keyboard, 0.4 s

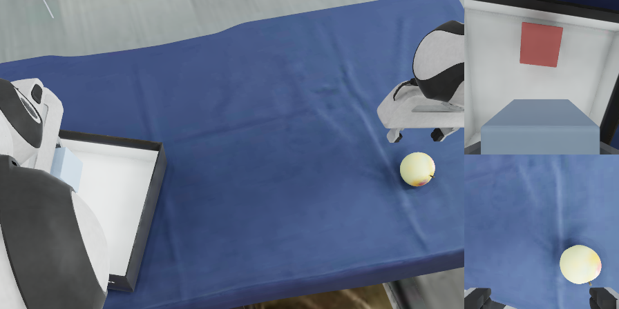R 307 800 529, -28 95 -15, 92 31 23, 77. L -282 804 462, 29 96 1, 3 -2 100, 46. Camera 939, 0 85 52, 100 0 0

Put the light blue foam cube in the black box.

R> d15 f27 s1 i5 q2 l10 L> a3 f48 s1 i1 e4 j10 x3
